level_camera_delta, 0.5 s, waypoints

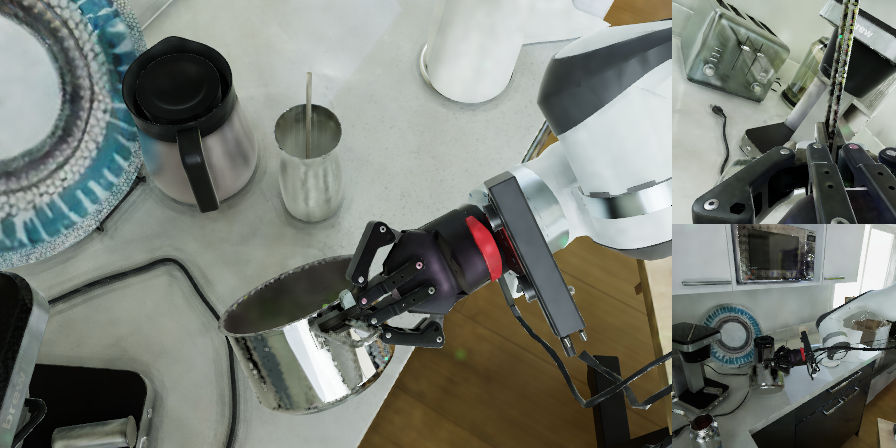R -3 515 161, -87 7 -48, -45 -51 74, 4. Camera 745, 0 89 45, 100 0 0

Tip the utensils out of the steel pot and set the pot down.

R462505506455516473496
